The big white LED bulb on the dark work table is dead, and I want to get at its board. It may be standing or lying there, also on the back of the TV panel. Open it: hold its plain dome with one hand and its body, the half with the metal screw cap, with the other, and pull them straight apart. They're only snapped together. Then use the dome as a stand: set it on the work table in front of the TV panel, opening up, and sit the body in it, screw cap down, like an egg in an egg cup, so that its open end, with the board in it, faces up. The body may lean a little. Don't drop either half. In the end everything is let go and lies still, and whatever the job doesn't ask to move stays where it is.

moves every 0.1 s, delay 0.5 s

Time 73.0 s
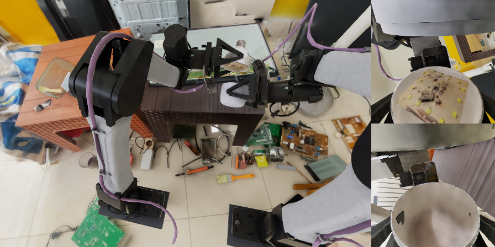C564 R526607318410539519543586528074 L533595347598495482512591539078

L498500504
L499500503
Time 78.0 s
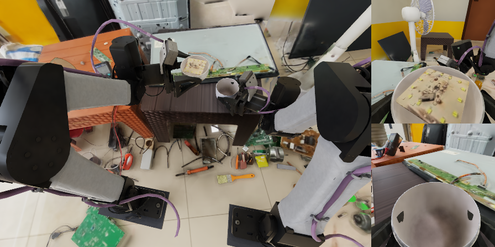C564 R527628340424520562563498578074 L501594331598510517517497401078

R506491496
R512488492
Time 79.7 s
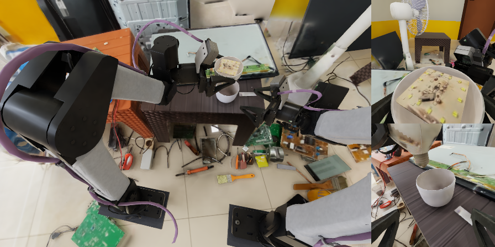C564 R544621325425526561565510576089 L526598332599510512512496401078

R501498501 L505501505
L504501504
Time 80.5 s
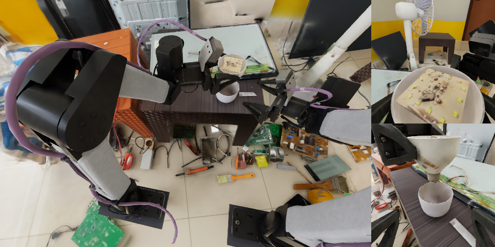C564 R545613326424520561562499578089 L528598335598510516517496401078

R500502500
R500502500
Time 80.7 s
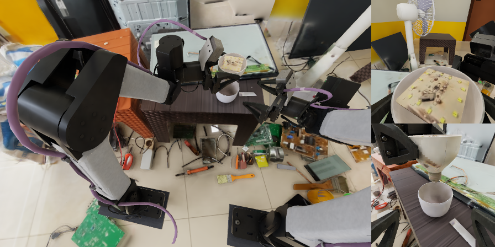C564 R545613326424520561562498578089 L528598335598509517517497402078

R500502500
R500502500
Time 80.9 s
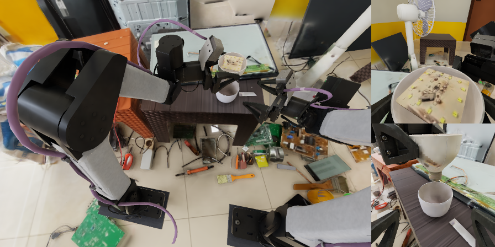C564 R545613326424520562563499578089 L528598335598509517517497402078

R500502500
R501502500
R501502500
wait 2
L500505500
L501509499
L502518499
L502524497
L502529497
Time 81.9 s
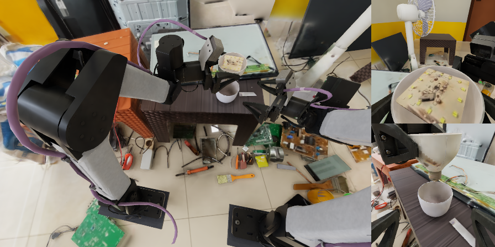C564 R545614326424520562563499578089 L528598335598509517517497402078

L501531496
L499527496
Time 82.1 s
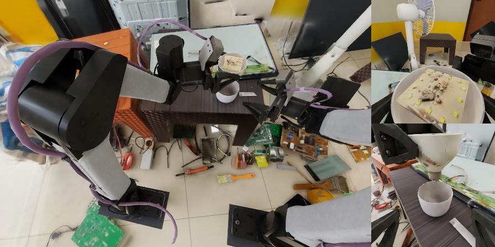C564 R545614326424521562563499578089 L528599335598510517517497402078

L498523497
L498516498
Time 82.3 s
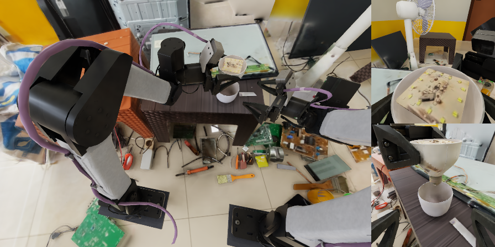C564 R545614326424521562563499578089 L529601336598510516517496402078

L498512498
L498508497
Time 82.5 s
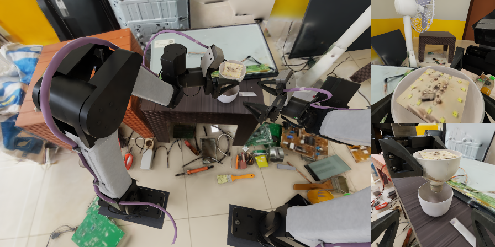C564 R545614326424521562563499578089 L530606335598510516516496401078

L498506497
L498504497
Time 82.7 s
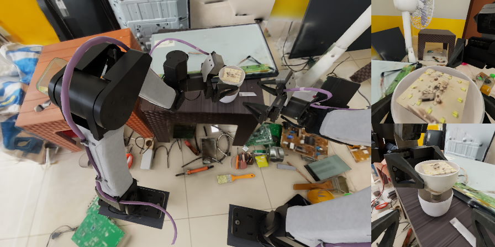C564 R545614326424521562563499578089 L530611335598511516516495401078

L498505497
L498505497
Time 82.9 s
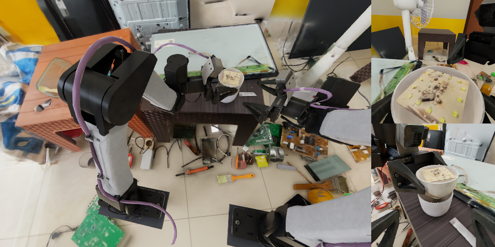C564 R545614326424521562563499578089 L530614335598510516516496401078

L497505497
L498505496
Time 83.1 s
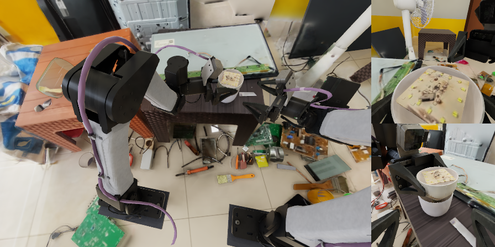C564 R545614326424521562563499578089 L530615335598510516516497401078

L498505497
L498504497
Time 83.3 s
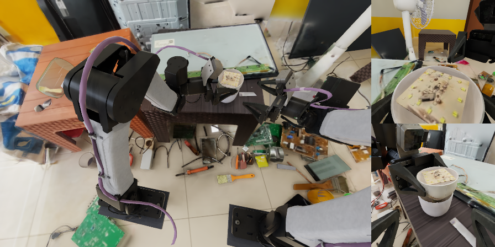C564 R545614326424521562563499578089 L530615335598509516516498401078

L499502499
L499502499
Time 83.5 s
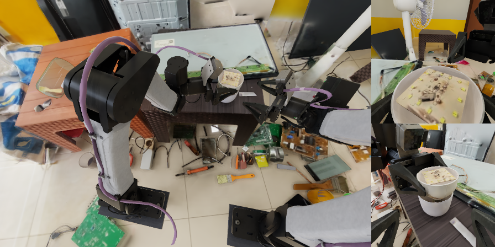C564 R545614326424521562563499578089 L530615335598509516516498401078

hold
hold
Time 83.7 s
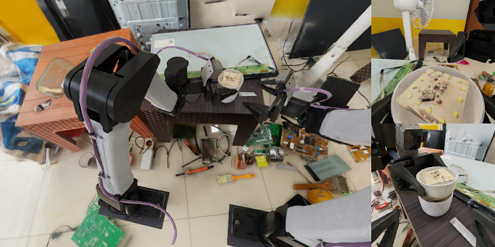C564 R545614326424521562563499578089 L530615335598509516516498401078

hold
hold
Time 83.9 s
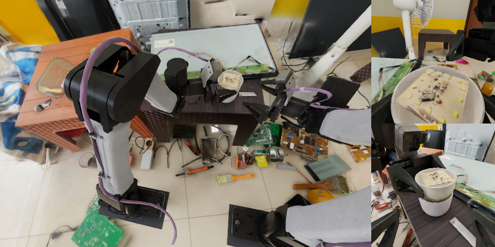C564 R545614326424521562563499578089 L530615335598509516517497401078

L500501500499500500514
L500500500499500500512
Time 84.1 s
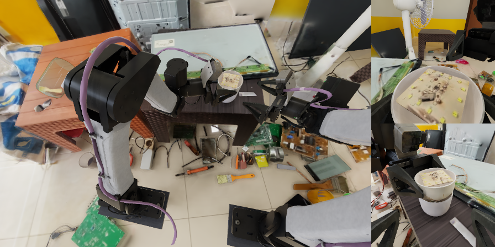C564 R545614326424521562563499578089 L530615334598509516517498401078

L499500500499500500510
hold
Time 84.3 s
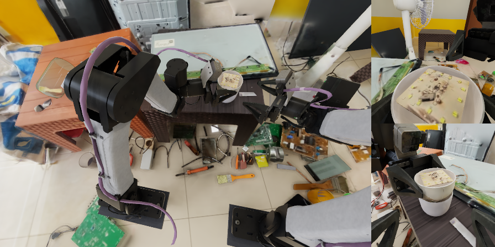C564 R545614326424521562563499578089 L530615334598509516517498401078

L493498499
L486496498
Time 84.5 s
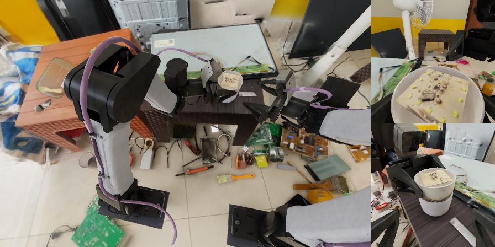C564 R545614326424521562563499578089 L530615334598509516517498401079

L471488496
L457477496
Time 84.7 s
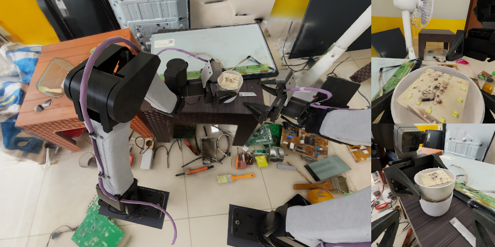C564 R545614326424521562563499578089 L530616334598509516517497401089

L450463495504501499500
L451455492505503499500
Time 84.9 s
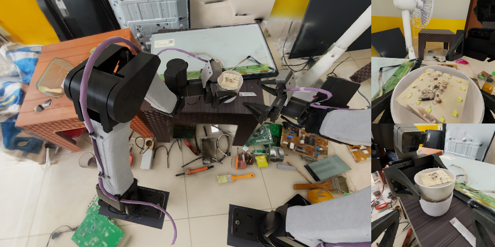C564 R545614326424521562563499578089 L529616334598509516517497401089

L464462489505505499500
L475473488502506500500
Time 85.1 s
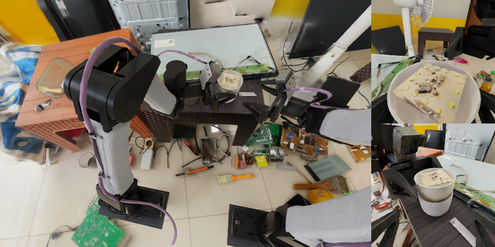C564 R545614326424521562563499578089 L528617333598511517517495402089

L488487489500505500500
L494493490499505500500
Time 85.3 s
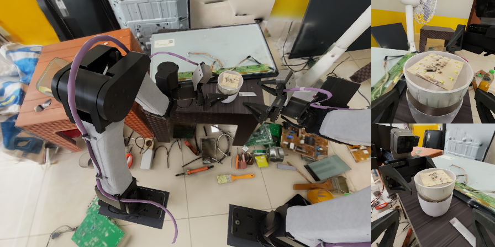C564 R545614326424521562563499578089 L520616333598511519520493402089

L497494493501503500500
L498492495502503500500
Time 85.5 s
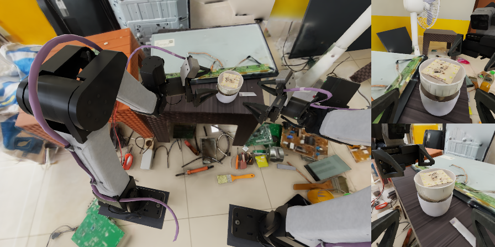C564 R545614326424521562563499578089 L512609334597510521521496402089

L497492496503502500500
L497491497503502500500
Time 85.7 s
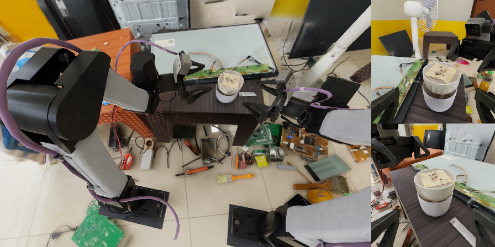C564 R545614326424521562563499578089 L508606333598509520520497402089

L498491498503501500500
L499494498
